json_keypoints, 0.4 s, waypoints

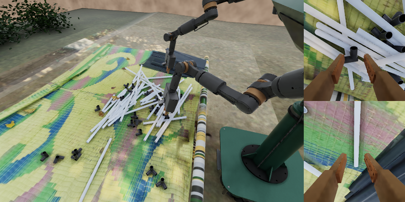R 565 -436 63, 9 4 -100, 42 -91 0, 27. L 473 41 69, 16 4 -99, 36 -93 2, 30. Camera 366 661 668, 22 -73 -64, -96 -29 0
{"right": {"points": [554.3, -440.5, 182.6, 554.8, -414.7, 63.1, 574.6, -457.1, 63.2]}, "left": {"points": [453.0, 36.2, 186.8, 481.7, 18.1, 69.0, 463.6, 64.6, 68.0]}}

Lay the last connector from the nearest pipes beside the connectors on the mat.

{"right": {"points": [554.5, -440.3, 182.7, 555.0, -415.0, 63.1, 574.4, -456.7, 63.2]}, "left": {"points": [454.0, 35.5, 176.2, 482.3, 19.9, 58.0, 464.0, 66.1, 58.0]}}
